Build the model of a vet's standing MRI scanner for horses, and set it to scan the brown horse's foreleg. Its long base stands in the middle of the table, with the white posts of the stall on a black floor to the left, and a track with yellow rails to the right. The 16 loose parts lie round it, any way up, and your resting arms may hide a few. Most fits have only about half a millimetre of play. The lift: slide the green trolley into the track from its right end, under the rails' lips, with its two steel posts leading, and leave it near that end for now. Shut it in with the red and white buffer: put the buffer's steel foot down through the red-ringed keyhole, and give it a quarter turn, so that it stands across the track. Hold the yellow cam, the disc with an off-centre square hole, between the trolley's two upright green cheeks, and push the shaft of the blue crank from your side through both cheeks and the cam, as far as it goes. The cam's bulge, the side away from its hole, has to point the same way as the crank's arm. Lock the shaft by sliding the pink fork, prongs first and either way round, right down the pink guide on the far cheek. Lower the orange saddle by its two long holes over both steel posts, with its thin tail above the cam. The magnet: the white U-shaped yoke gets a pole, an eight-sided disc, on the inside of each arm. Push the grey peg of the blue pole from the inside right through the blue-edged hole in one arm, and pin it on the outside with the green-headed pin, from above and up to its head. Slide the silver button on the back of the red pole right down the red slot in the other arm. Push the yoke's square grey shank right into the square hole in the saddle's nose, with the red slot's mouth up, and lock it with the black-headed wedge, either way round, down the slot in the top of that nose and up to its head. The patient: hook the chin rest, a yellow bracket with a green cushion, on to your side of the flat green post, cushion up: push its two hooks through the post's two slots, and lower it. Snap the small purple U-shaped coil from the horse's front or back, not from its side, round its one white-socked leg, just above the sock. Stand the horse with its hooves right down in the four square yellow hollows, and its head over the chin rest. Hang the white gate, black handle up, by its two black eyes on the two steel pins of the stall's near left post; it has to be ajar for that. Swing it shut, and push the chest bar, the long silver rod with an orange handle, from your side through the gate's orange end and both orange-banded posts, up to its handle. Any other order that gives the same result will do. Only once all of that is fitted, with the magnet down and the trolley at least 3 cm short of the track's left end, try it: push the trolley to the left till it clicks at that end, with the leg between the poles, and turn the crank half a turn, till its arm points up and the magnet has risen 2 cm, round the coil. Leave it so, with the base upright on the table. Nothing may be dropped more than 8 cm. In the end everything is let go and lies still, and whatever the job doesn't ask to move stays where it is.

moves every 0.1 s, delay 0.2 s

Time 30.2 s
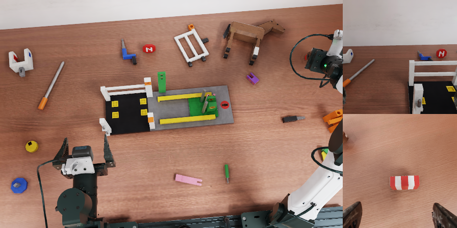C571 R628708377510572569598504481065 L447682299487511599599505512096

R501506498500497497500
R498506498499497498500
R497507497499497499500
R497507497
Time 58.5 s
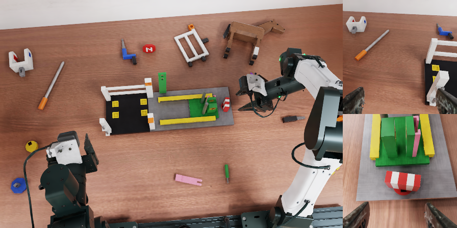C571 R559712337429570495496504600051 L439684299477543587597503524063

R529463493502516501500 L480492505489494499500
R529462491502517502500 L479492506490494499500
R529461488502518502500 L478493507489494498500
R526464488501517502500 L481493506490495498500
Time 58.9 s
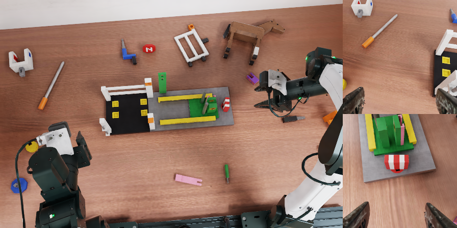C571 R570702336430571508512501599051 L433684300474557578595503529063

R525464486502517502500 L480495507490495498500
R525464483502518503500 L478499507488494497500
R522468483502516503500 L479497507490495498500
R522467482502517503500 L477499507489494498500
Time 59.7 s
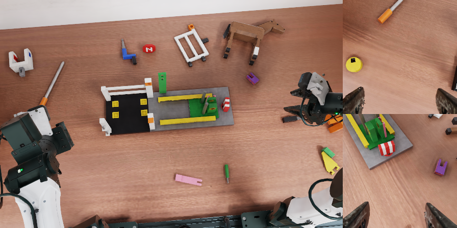C571 R588686328436569534547499588051 L421689303474581552591503541063

R514475479502516503500 L476505505490495497500
R512473478503517503500 L475509504489495496500
R513475474502519504500 L471511503487494495500
R514473468503523504500 L465519502484493493500
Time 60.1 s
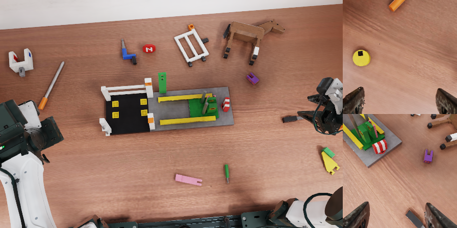C571 R594679321443568546561498579051 L414693303478590538589502546063

R512472468504524503500 L465523500483493492500
R508475468504524504500 L465525497483493491500
R506478469503523505500 L466526496484494491500
R502484479502516504500 L475518497489496495500
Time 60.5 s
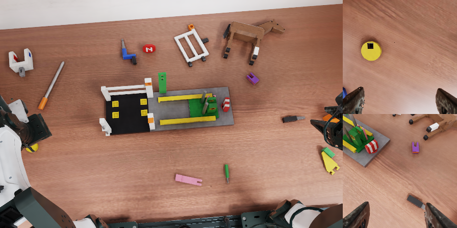C571 R600673312454566560578497562051 L405701303487597519585501553063

R501486481503516504500 L478517497491497495500
R500488480503516504500 L480515496491497495500
R499489481503515503500 L480516496492497496500
R498489483504515503500 L487511497495498498500
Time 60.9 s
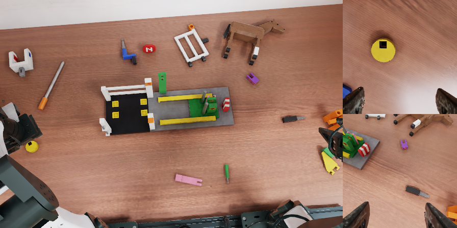C571 R603669304466564569589498546051 L398708301496600505582501557063

R498491483503515503500 L493503498
R497491483503514503500 L494498499
R496492488503511503500 L495499499
R496494491503509503500 L495499499
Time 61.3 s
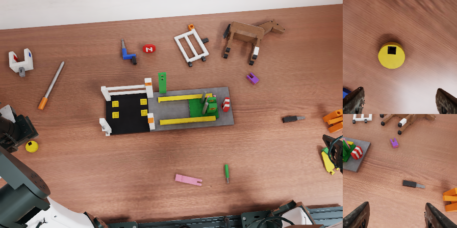C571 R604667298477562575595498531051 L395712301499600500581501559063

R496496491503509503500 L495499499
R496496490503510503500 L496500499
R496495490503510502500 L497501499
R496495491503510502500 L499501499
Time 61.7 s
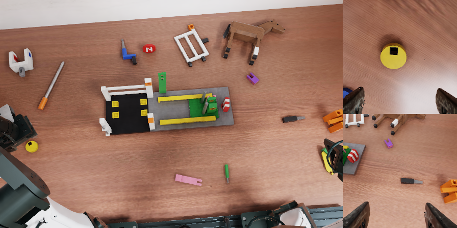C571 R604666295483560578598499521051 L394711301499600500581501559063

R496496493503508502500
R496497496502505503500
R496497498502503503500
R496497498502502502500
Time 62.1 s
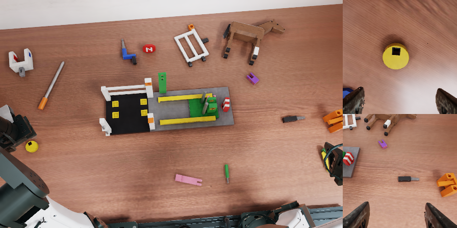C571 R604665292490559580599499513051 L394711301498600499581502559063

R496497498
R497497499
R497497500
R498498500
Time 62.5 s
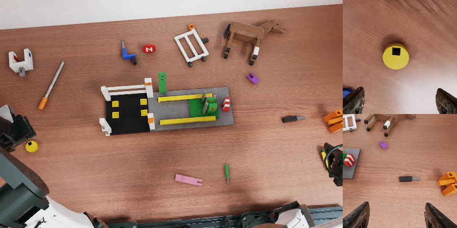C571 R603665292490558581599501511051 L394711301498600499581502559063

hold
hold
hold
hold
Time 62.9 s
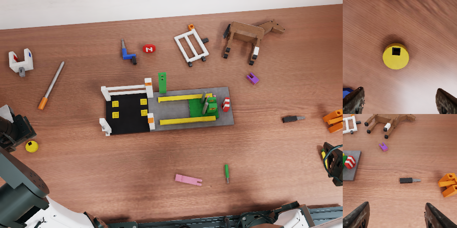C571 R603665292491557581599501511051 L394711301498600499581502559063

L496512500500502500500
L493523501501504500500
L495522499500503499500
L500524496498504498500
L502525495498504497500
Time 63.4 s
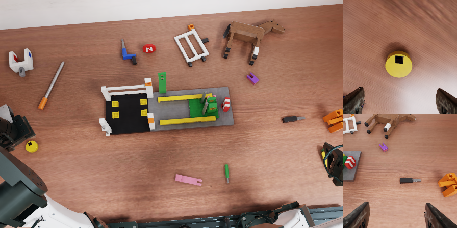C571 R603665292491557581599501511051 L391714301497600500581502558063

L503523494498503497500
L505522493498502497500
L505520494
L506519495
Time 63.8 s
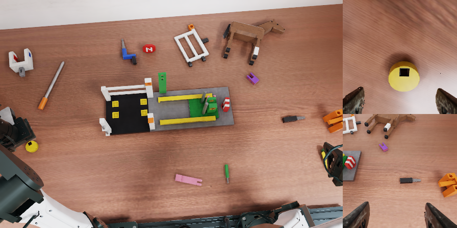C571 R603665292491557581599501511051 L390719301498600500583502556063

L507518494499501498500
L507517494
L507517494
L508517494498501497500
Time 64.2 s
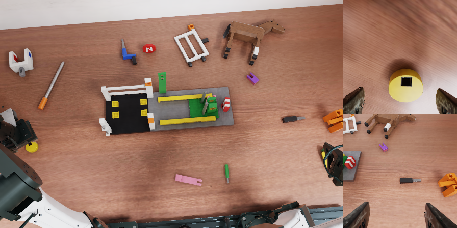C571 R603665292491557581599501511051 L389723302497600500584502555063

L508518494498500497500
L507515494
L507512494
L507509494
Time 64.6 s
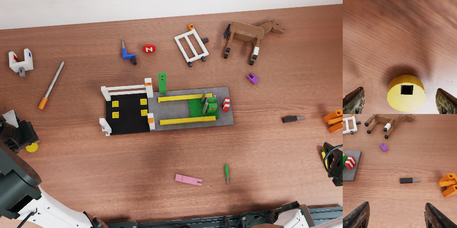C571 R603665292491557581599501511051 L389726302497600500584502555063

L507508495499500498487
L507508495499500498487
L506506496499500498494
L503504498
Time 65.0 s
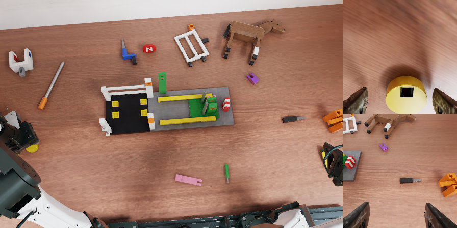C571 R603665292491557581599501511051 L390727301498600499584502554054

L502502499
hold
L501500500500500500492
L500500501500500500492
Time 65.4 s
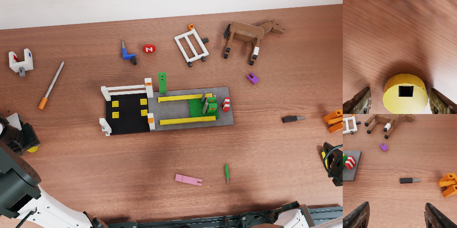C571 R603665292491557581599501511051 L391728300499600498584502554051

hold
hold
hold
hold
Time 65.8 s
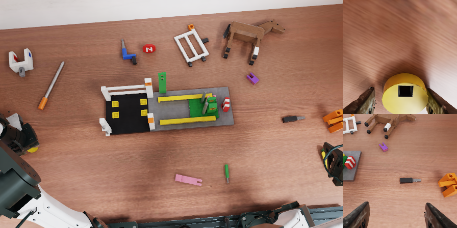C571 R603665292491557581599501511051 L391728300499600498584502554043

L500499501501500500480
L500499501501500500480
L500499501501500500488
L500499500500500500488
L500499500500500500488
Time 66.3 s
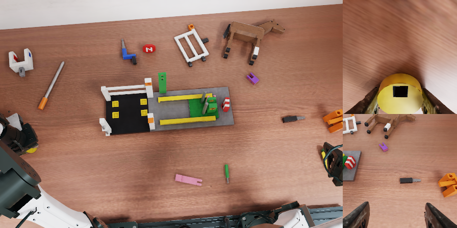C571 R603665292491557581599501511051 L391728300499600498584502554035

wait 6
R496505510500492502487 L501487499
R492510520501485504487 L502475497499500499490
R489514524502482505494 L508469510503499503490
R486515523501483506500 L510464528508498508490
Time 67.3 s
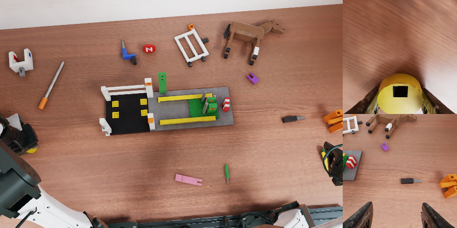C571 R602665293487557581599501515042 L392728299501600496584501554035

R486510520502485505500 L513465534510496510490
R485509519502486505500 L521469535510495509490
R484509519502486506500 L524473531511493508490
R482510519502485506500 L529475528511492507490
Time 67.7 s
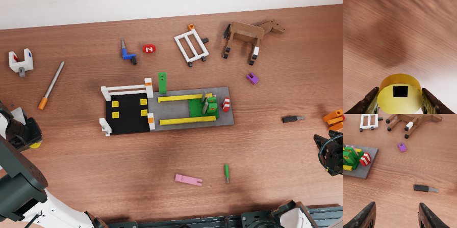C571 R598671300470557576594507532039 L397721304498600500584502554035

R486506514502490505500 L521481518508493505490
R485507513502490504500 L523481516508493504490
R481508515502488505500 L526481517509492504490
R478512517501486507500 L533477521511492504490
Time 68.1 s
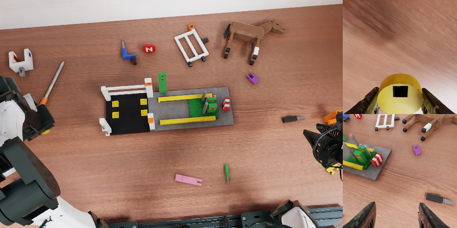C571 R593675304457556571589511544039 L405716313492599509582501557035

R483508512501490506500 L523480516509493504490
R482507510501490505500 L523481512509492503490
R478508511501488505500 L526481512510492503490
R474513513500486506500 L534478515511493502490
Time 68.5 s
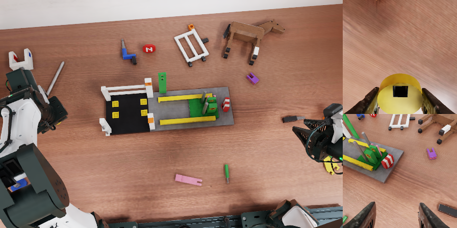C571 R588679308447554565582515555039 L414712320490598517580498561035

R481509510501490505500 L524480511509494502490
R480509508500490505500 L524481508509493501490
R475510508500488506500 L528481508511492500490
R470514509500486507500 L536478510513492499490
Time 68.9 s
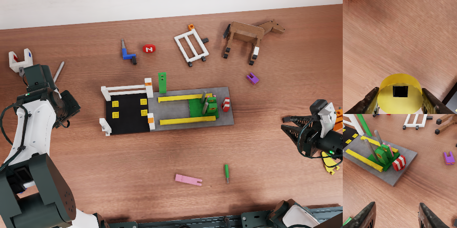C571 R582683311437553557574518564039 L424708324489596525577493563035

R478509506500490505500 L525481507510493499490
R480507504500492505500 L525482505509493498490
R480507504500491505500 L529483505510493498490
R476510504499490505500 L538479506513493497490
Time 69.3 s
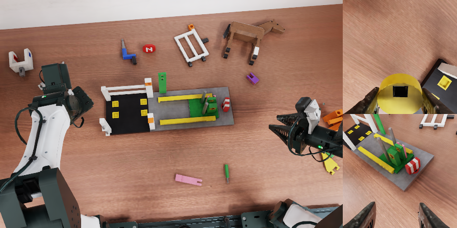C571 R574687312429551549565522572039 L434704328489593534575485565035

R482507503500493504500 L526482504510493498490
R489502502500496503500 L525482501510493496490
R494499502500498503500 L528483501511493495490
R496498502501498503500 L538480501512494493490
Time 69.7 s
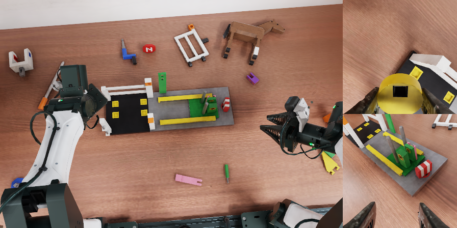C571 R569690313424550542559524577039 L445701330492590543572476565035

R496498502501498503500 L526483500509494495490
R496498502501498502500 L526484500509494494490
R497498502 L529485500510494493490
R498498502 L538482500512495491490
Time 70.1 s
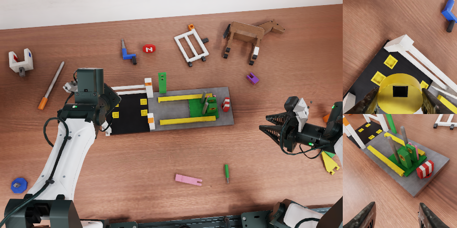C571 R569690313423549541558526577039 L456697331496586551569465564035

R500498502 L526485499509494493490
R500498502 L525486498508494492490
R501498502 L529486498509494490490
R501498502 L538484497510496488490
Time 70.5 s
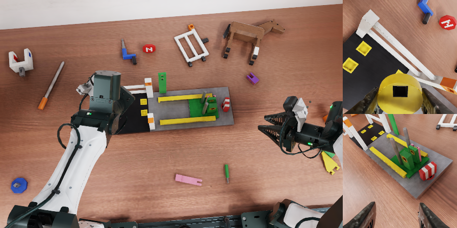C571 R568690313422548541557527578039 L467694332502581559565454561035

R501498502 L526486496507496491490
R501498502 L525487496507495490490
R501498502 L530486497508495489490
R501499502 L538485495508496487490
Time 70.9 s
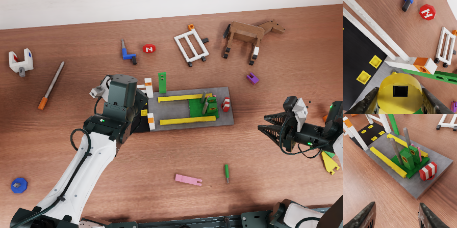C571 R568690313422548541557527578039 L478691332510575565559443557035

L525488495506496490490
L524489495506496489490
L529488496506497488490
L538487494507498486490
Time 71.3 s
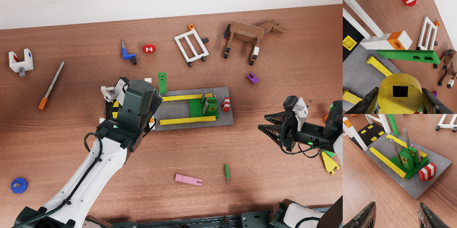C571 R568690313422548541557526578039 L490689332518569570552433553035

L526491495504497490490
L525497495503497490490
L530498497503497489490
L538501496503499488490
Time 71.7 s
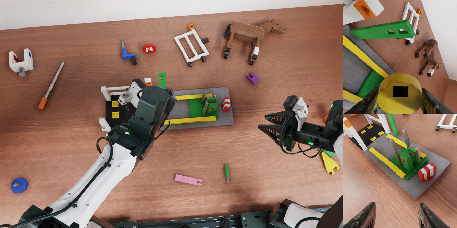C571 R568690313422548541557526578039 L501685332527561574543423547035

L525505496500498492490
L525507496500498492490
L530506498502498491490
L539508496502499489490
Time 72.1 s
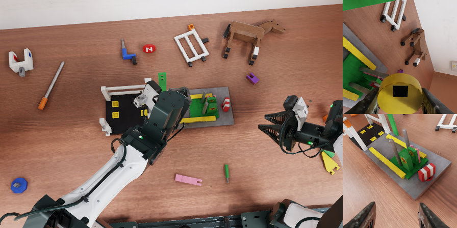C571 R568690313422548541557526578039 L513684331535554577534417543035

L524510496500498493490
L524511495499498493490
L529509496501498491490
L538513494501500490490
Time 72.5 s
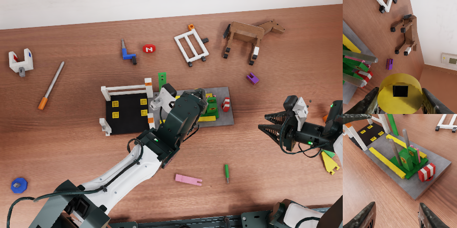C571 R568690313422548541557526578039 L525685331542547578525412539035

L525511496500499494490
L524510495500499493490
L530505495501499490490
L539510491501500489490
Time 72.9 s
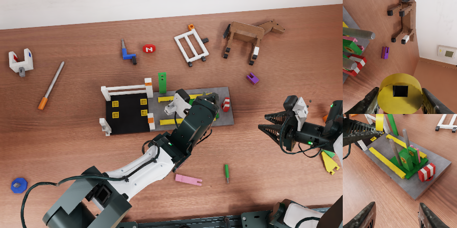C571 R568690313422548541557526578039 L535689330547543577520410538035

L527508493500499492490
L526503493500499491490
L527497494502499489490
L530501491501500489490
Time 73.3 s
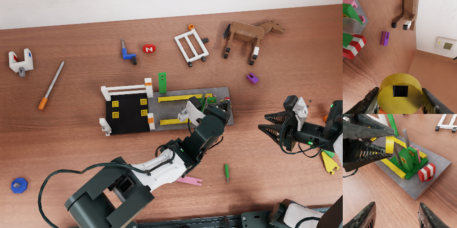C571 R568690313422548541557526578039 L544694326553538576513408537035

L527503491500500491490
L519499496501499493490
L517495497501498493490
L515495497501498494490
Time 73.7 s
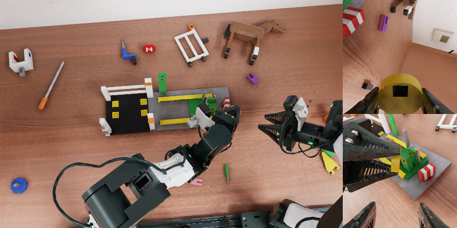C571 R568690313422548541557526578039 L552697323558533575506407537035

L515495497501499494490
L513495497501499494490
L512495498501499494490
L512495497501499495490
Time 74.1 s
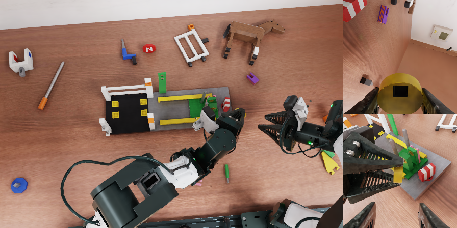C571 R568690313422548541557526578039 L556698321559531574502407536035

L513495497501499495490
L512494498501499495490
L509493500501498496490
L507493501501498497490
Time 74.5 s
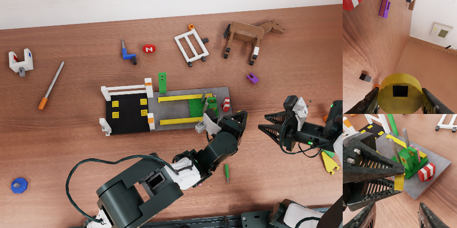C571 R568690313422548541557526578039 L558699320561529574501407536035

L506492502502498497490
L506492502502498497490
L506492501501499497490
L506492501501499497490
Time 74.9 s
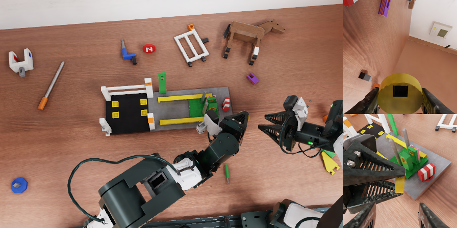C571 R568690313422548541557526578039 L559699320561529574500407536035

L505493501
L503496501
hold
hold
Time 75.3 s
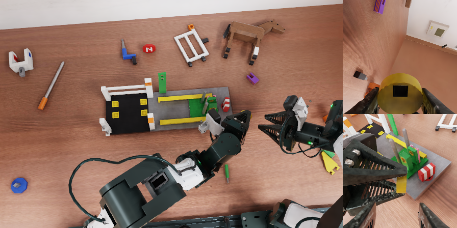C571 R568690313422548541557526578039 L560697320561527575497407535035

hold
hold
R495505504
R491510508499501500500
R491511503495502502500
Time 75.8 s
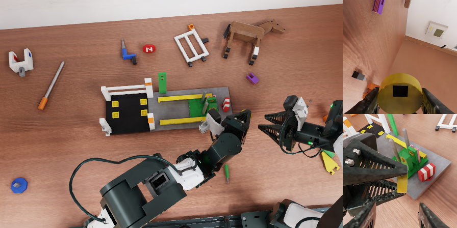C571 R568690314423548541557524579039 L560697320561526575497407535035

R489515496491503504500
R489516496492503503500
R489515496492503503500
R490513495492503504500
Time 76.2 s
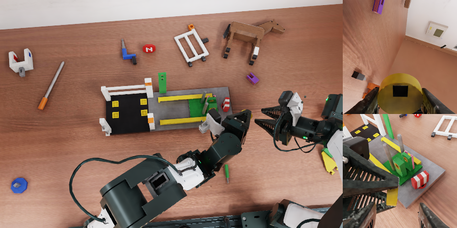C571 R566691318423548543557519580039 L560697320561526575497407535035

R491512495492503503500
R491512494493502503500
R492513494493502503500
R491512494493502503500
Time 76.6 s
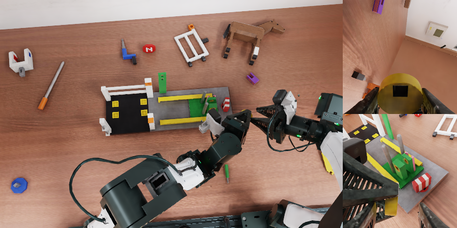C571 R563693320423548543557520580039 L560697321560526575497406535035

R492512493493501503500 L502499498
R493511492493501502500 L503499497
R494511491494500502500 L504499496
R494510491494500502488 L504499496500503500490
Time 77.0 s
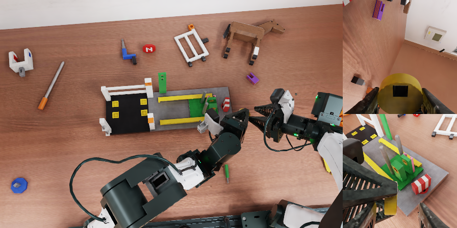C571 R562693321424548544558521579039 L559698322558526577496406535035

R494510491495500502488 L504499496500503500490
R496509491495500502494 L503499496
R498506494497501502500 L501499498
R498503496
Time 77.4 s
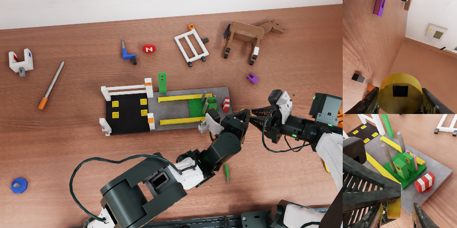C571 R561695320423549542558523578027 L560698321560527575497407536035

R499501497 L498498502
R499499499500500501491 L496499503
R500498500501500500491 L496498504
R500498500 L496499504
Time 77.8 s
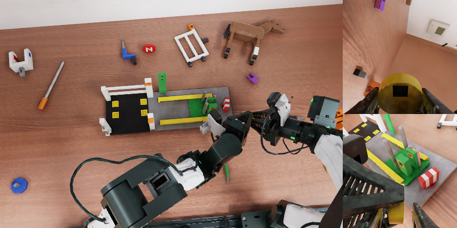C571 R560697318423549541558526577025 L561698320562527574497407536035

R500498500 L496499503
R500498500 L497498503
R500498500 L497499503
R500498500501499500481 L497499503
R500498500501500500481 L498499502
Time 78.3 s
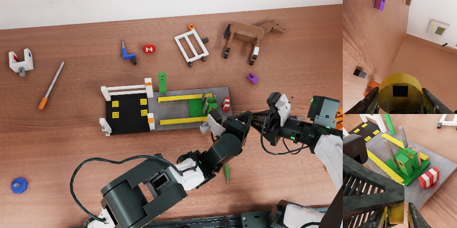C571 R560697318423549541558526577019 L561698320562527574497407536035

R500498501501500500490 L498499502
R500499500500500500490 L498499502
R500499500500500500490 L498499502
L499499501
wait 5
L499500500500500500516
L499499500500500500516
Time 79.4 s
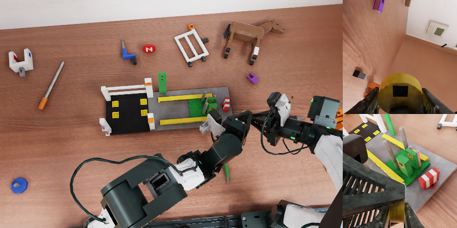C571 R560696318423549541558526577011 L561697320561526575497406535035

L500500500500500500511
hold
hold
hold
